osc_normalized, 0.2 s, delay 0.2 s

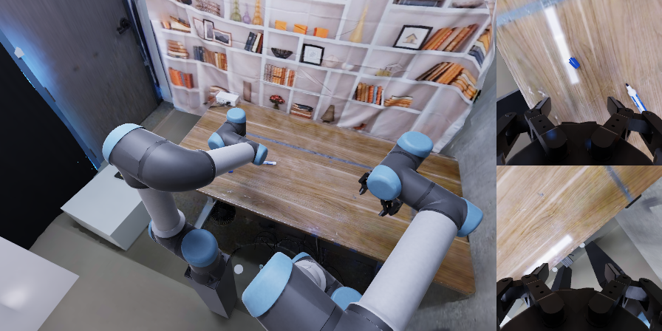R 328 -249 311, -2 -1 -100, -67 -74 2, 85. L 462 309 120, 0 0 -100, 94 -34 0, 85. Camera -220 -18 1054, 57 23 -79, 38 -93 0

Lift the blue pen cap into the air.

[0.000, 0.000, 0.000, 0.000, 0.000, 0.000, -1.00, 0.015, 0.055, -0.095, 0.002, -0.002, 0.218, -1.00]
